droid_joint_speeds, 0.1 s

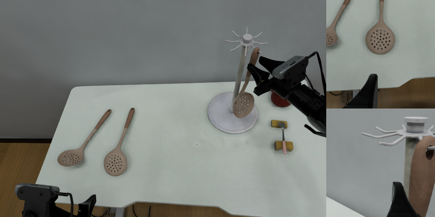R joints -1 110 -51 -41 -60 21, 473 -171 368, 80 60 0, 60 -80 -2, 37. L joints 0 6 -24 0 71 2, 91 309 321, 68 -5 -73, -5 -100 2, 100. Camera -1 -3 877, 53 16 -83, 8 -99 -14

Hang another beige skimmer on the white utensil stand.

[-0.07, -0.84, 0.87, 0.39, 0.50, -0.04, 0.62, 0.09, 1.56, -0.03, 0.15, -0.95, 0.20, 0.00]
